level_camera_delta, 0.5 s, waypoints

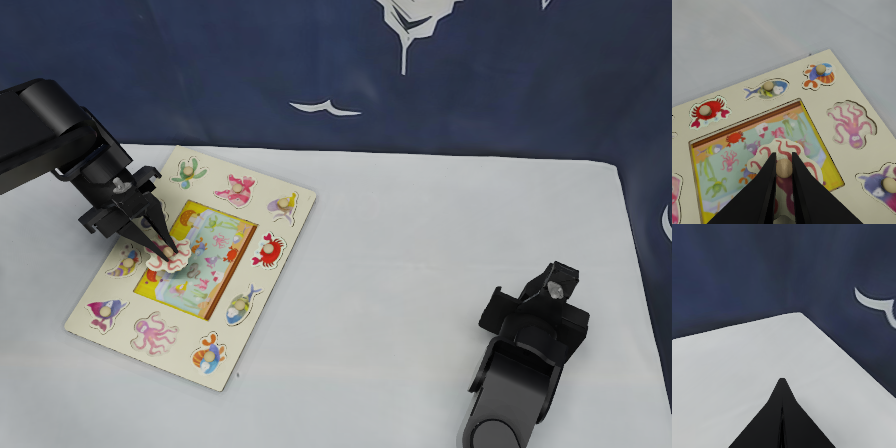R 249 669 292, 44 26 86, 89 -1 -45, 0. L -208 682 330, 54 69 -47, -69 6 -72, 12. Camera 747, 0 88 47, 100 0 0

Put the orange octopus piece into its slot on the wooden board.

R499500500499499501500 L470505465502533501488
